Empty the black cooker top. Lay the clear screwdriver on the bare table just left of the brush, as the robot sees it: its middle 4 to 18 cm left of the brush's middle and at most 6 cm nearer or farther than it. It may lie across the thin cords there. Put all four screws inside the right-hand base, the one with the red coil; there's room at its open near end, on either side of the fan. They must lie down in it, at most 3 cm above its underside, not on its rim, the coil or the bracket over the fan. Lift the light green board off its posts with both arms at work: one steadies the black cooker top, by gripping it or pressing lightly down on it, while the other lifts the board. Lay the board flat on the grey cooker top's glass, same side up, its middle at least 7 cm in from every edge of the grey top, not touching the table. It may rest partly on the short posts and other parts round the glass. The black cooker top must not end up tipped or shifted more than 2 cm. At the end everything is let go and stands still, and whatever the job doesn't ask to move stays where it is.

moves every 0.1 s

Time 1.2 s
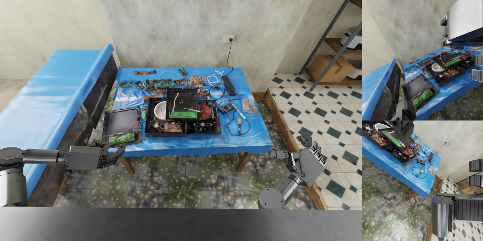C551 R611671338480569569403492479124e608634234 L406675344467548582594507533129e390630255 E500552

B505501500
R502499501 L502499502 B510501499
R502499501 L502498502 B515502499
R502499502 L502498502 B518503498
R502498502 L502499502 B520503498
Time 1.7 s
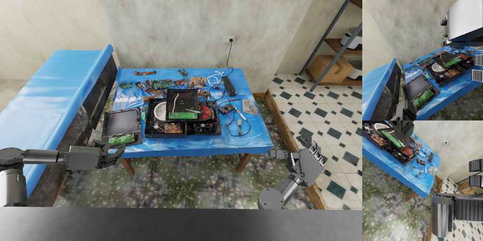C552 R612668340481569569402492480124e607631236 L406673349468548582594507532127e389627260 E500552

R502498501 B520504499
B520504499
B520504498
B520504498
B520504498
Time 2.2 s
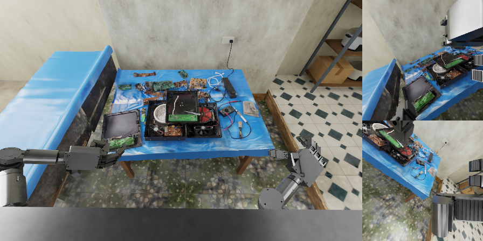C552 R610669337480569569402492480124e605631233 L404673346469548582594507532127e387627257 E500552

B520504498
B520504498
B520504498
B520504498
B520504498
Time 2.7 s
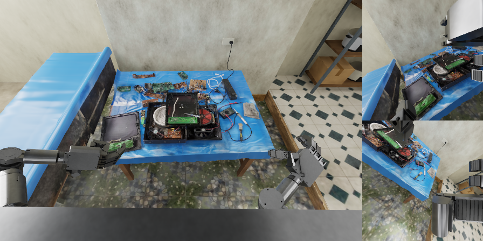C552 R612670341480569569402492480124e608632237 L406674348468548582594507533127e390628259 E500552

B520504498
B520504498
B521504498
B521504498
B521504499
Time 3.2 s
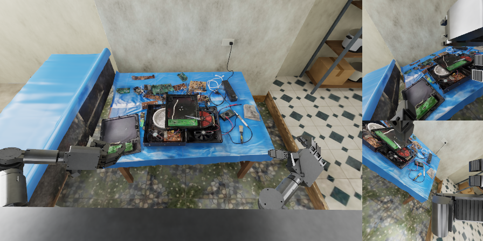C551 R611670342481569569402492481124e606633238 L406674351469548582595507532127e388629262 E500552

B520504499
B520504498
B520504498
B520504498
B520504498
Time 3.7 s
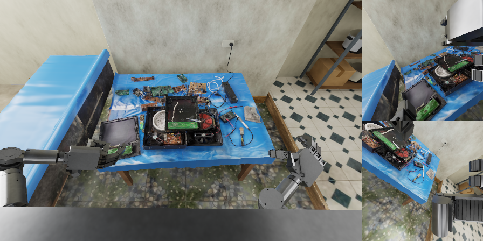C551 R612664340480569569402492480124e607627236 L406669348468548582594507532127e389623259 E500552

B520504498
B520504498
B520504498
B520504498
B520504499
